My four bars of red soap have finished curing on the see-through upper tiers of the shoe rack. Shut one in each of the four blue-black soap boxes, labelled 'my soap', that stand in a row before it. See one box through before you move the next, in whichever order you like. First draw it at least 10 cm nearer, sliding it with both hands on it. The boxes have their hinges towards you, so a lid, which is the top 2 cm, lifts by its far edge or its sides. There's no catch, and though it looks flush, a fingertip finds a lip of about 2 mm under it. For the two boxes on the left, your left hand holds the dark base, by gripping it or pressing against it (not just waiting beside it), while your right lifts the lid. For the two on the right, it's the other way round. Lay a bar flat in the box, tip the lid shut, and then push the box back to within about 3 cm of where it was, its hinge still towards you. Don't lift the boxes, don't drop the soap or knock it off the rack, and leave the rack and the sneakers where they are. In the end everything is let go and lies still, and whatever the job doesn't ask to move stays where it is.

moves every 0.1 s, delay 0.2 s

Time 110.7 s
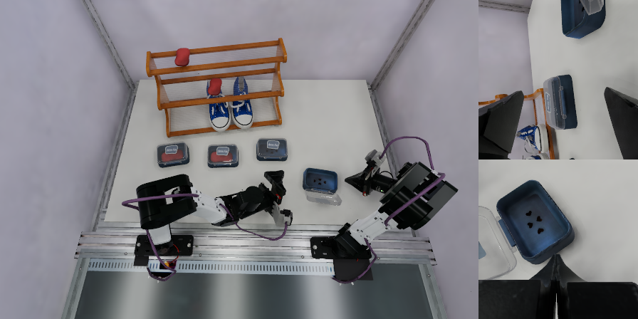C562 R593725349428540557567517572000 L532716344584526548497590456095

L466460535492483477500
L465469532491484480500
L464474531491484482500
L464475531490484482500
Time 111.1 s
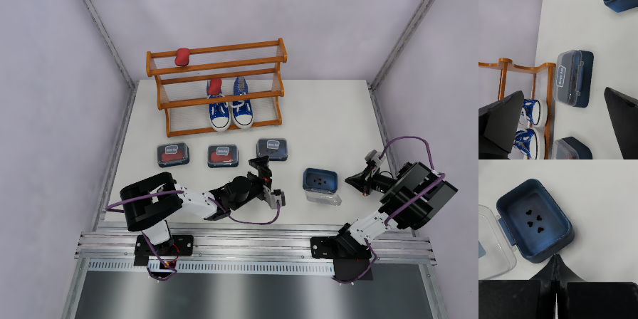C562 R594725349428541556567517573000 L521709355577518561520584450095

L465477530490484483500
L467473530491485482500
L470470530491485482500
L470467531492485481500
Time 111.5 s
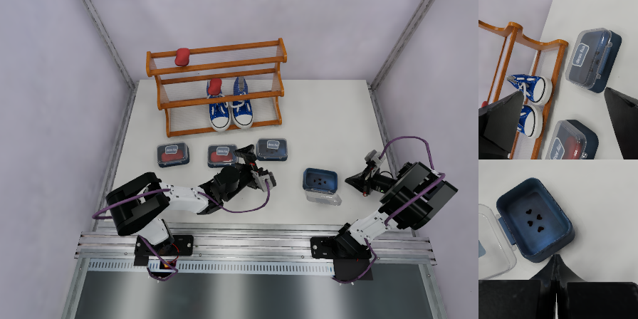C562 R594725349429541556567517573000 L511704364568514572540575447095

L471463532493485480500
L471461533493485480500
L471459533494484479500
L470461532493484480500
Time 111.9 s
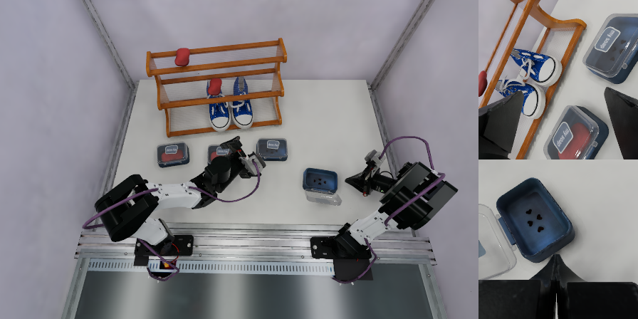C562 R594725349429541556567516573000 L501701373558514580558563448095

L469464531493485481500
L468465531493485481500
L467465530493485481500
L468466529493485481500
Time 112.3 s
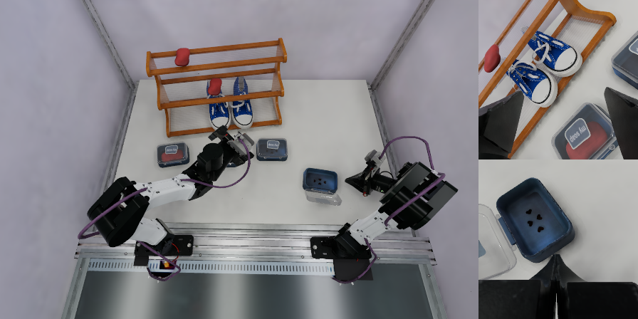C562 R594725349429541556567516573000 L491696382545514588574549454095

L469466529493485482500
L470472531492484483481
L470479533490484483481
L472483536490482483484
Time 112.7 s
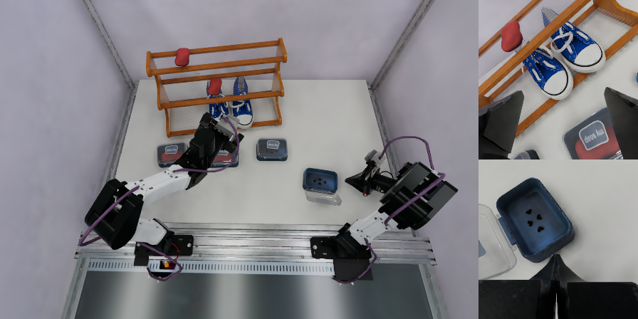C562 R594725349429541556567516573000 L481691391533518593587533463091

L474488539489481483500
L479492541489481483500
L482492542490481483500
L487490531494486487500
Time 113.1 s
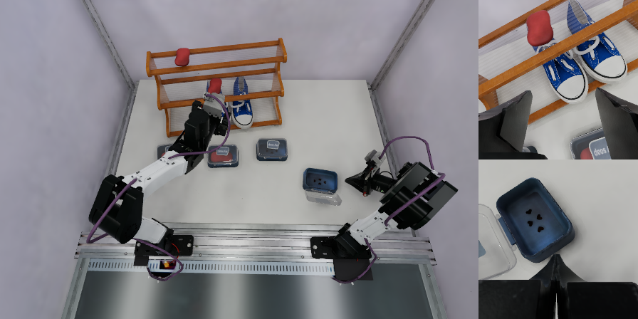C562 R594725349429541556567516573000 L473689402519524595596516477075

L492491529496488489500
L495491526498491491500
L497488529500492492500
L496487525501493493500
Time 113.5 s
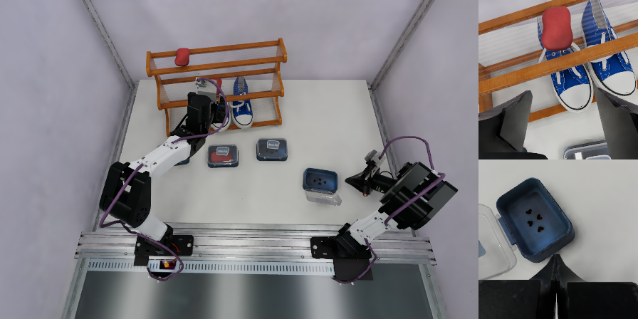C562 R594725349429541556567516573000 L471690410510531595599504489075

L497488521502495496500
L499487518504498498500
L501487518505499499500
L501487518505500499500
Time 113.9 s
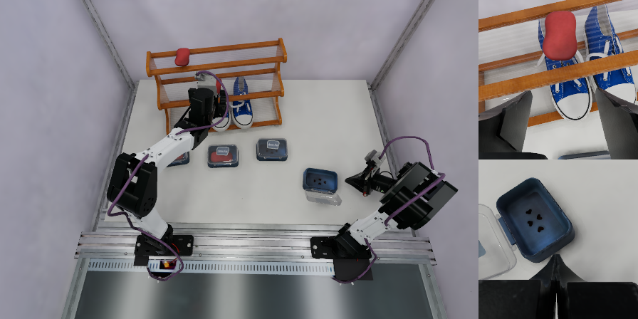C562 R594725349429541556567516573000 L471692415507533594600500493075

L501484519506500499500
L502480520508501499500
L502478520508501499500
L502478518508501499500
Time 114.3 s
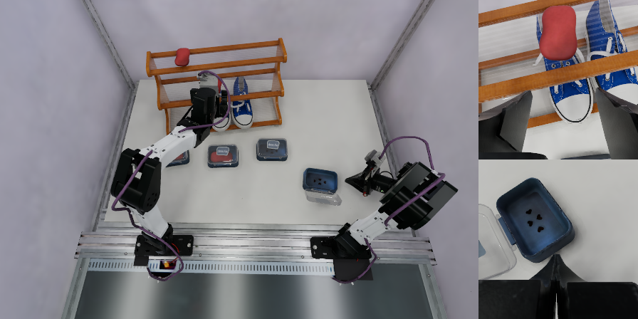C562 R594725349429541556567516573000 L471695417506535594600501493075

L502477516508501499500
L501476514508501499500
L501475513507501499500
L501476512507501499500
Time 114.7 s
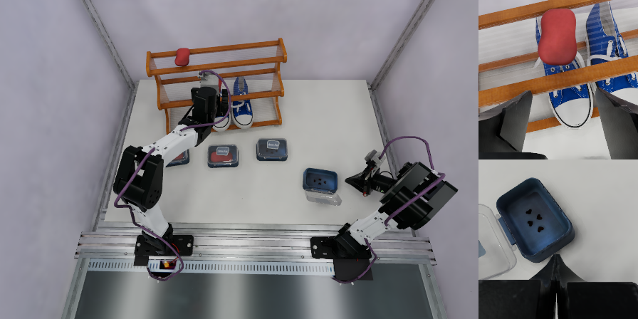C562 R594725349429541556567516573000 L472695418506534594600500494075

L500477512507501500500
L500481510506501500500
L500488506504501500500
L501495503
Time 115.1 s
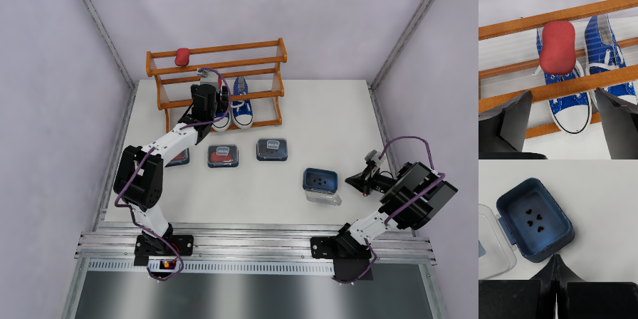C562 R594725349429541556567516573000 L472691421506529595600500494075

hold
hold
hold
hold
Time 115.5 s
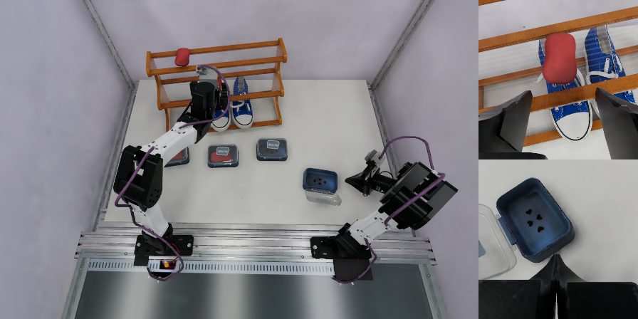C562 R594725349429541556567516573000 L472689422507528596600500493075

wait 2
L499504508
L499508517
L499508516
L499511517
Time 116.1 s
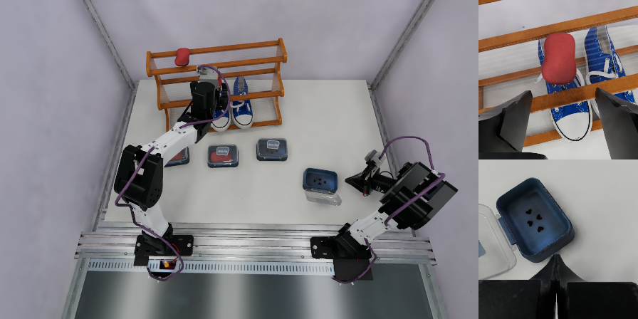C562 R594725349429541556567516573000 L472690424507527596600500493075

L500509514501500500500
L502504516
L501503514
L499503511
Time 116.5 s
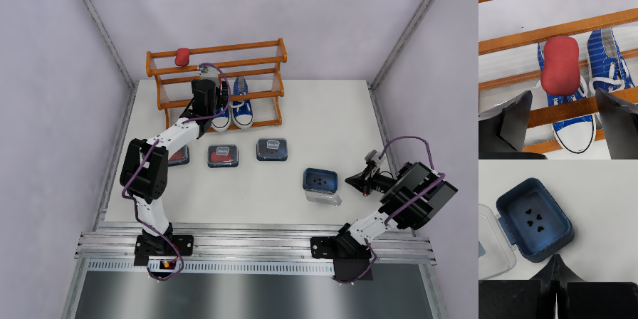C562 R594725349429541556567516573000 L472694429506528596600500493075

L499502509
L499502509500500500500
L499502509
L498504509500499500500
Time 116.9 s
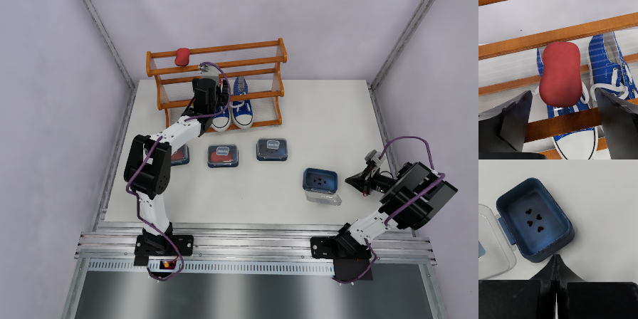C562 R594725349429541556567516573000 L472695432506528596600500494075

L498506506
L498506504
L499503502
hold
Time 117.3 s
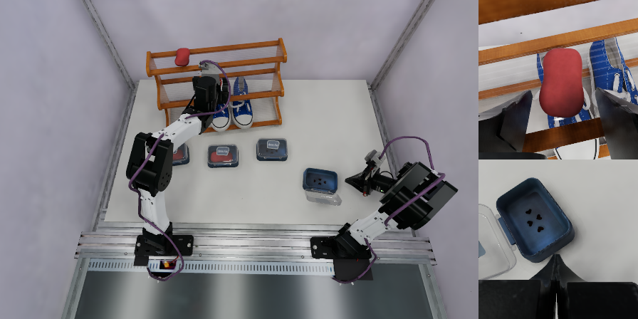C562 R594725349429541556567516573000 L472696434506528596600500494075

L499498501
hold
hold
hold
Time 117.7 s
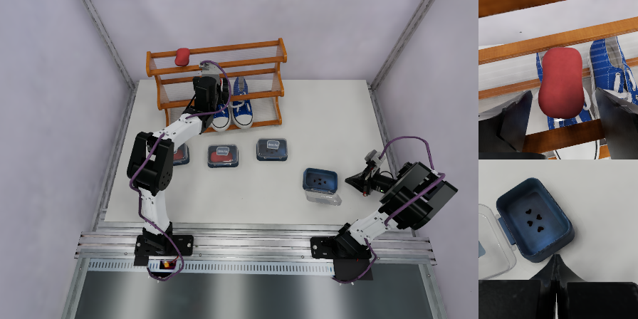C562 R594725349429541556567516573000 L472696434506528596600500494075

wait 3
L500501500499500501460
L500501500499500501460
L500501499499500500465
L500502499499500500479
